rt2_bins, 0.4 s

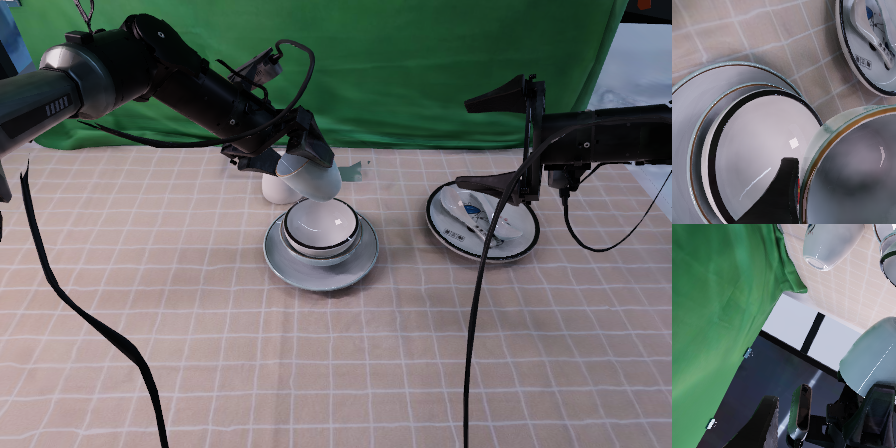R 443 -145 212, 35 86 -37, -87 15 -47, 98. L 445 66 173, 19 -68 -71, -36 -72 59, 70. Camera 14 31 518, 68 -2 -73, 1 -100 3

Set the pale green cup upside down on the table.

0 128 128 128 128 128 128 0 138 88 139 74 137 136 177
